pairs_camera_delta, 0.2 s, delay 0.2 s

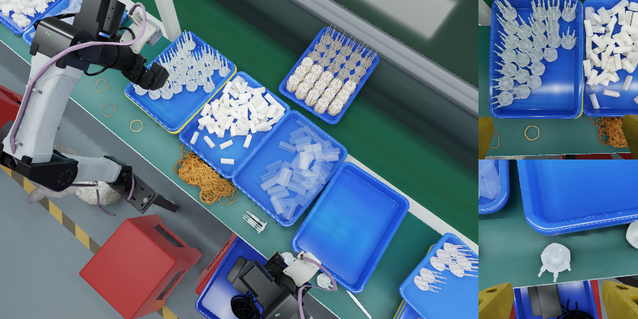R 138 295 789, 33 -11 94, 73 67 -17, 63. L -227 -234 722, 31 -12 94, 78 60 -18, 94. Camera 947, 0 -26 -96

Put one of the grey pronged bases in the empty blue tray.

R: position x=+3 y=+1 z=+2 rotation rx=-0.5 ry=+1.0 rz=-0.2 grip=-1
